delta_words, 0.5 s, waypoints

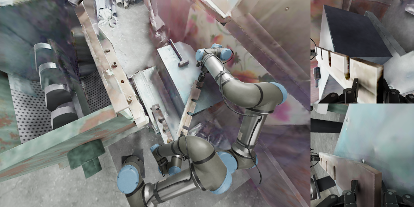R 439 863 436, -26 70 -66, 30 71 64, 39. L 278 934 -4, 37 52 77, -11 85 -51, 42. Camera 895, 6 96 27, 100 -6 0

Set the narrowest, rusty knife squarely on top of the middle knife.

R right 2 up 5 tipaway 0 close 38 L down 1 close 39
